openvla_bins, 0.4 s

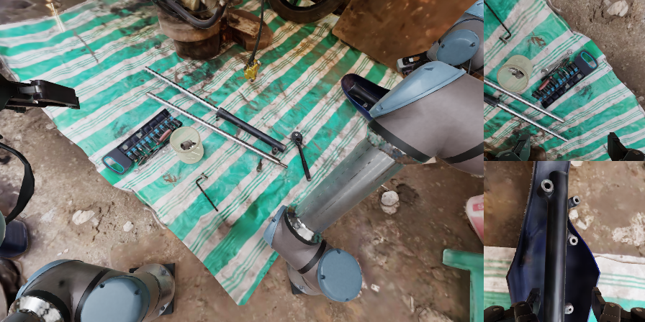R 631 -269 800, -6 41 91, -61 71 -36, 60. L -363 -107 375, -12 -10 99, -99 8 -11, 88. Camera 766, 7 -42 -91

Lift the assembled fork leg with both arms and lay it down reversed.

97 140 84 128 128 128 196 128 128 128 128 128 128 255
